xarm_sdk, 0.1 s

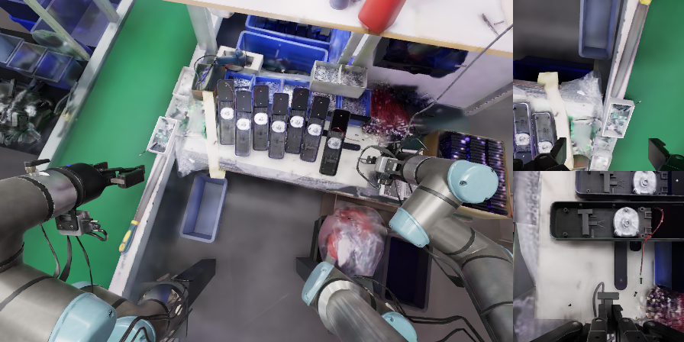R 460 -405 117, 42 -1 -91, 89 -18 42, 9. L 402 323 277, 48 -5 -88, 10 100 0, 87. Camera 264 6 767, 25 -1 -97, -2 -100 1
right.set_servo_cartesian([460.0, -405.2, 117.0, 155.4, -3.7, 80.3])
right.set_gripper_position(92)
left.set_servo_cartesian([402.4, 322.8, 277.0, -179.9, 28.6, 174.6])
left.set_gripper_position(842)

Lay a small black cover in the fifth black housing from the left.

right.set_servo_cartesian([503.5, -295.4, 111.5, 155.1, -9.9, 84.9])
right.set_gripper_position(0)
left.set_servo_cartesian([402.5, 322.7, 277.1, -179.9, 28.7, 174.6])
left.set_gripper_position(846)
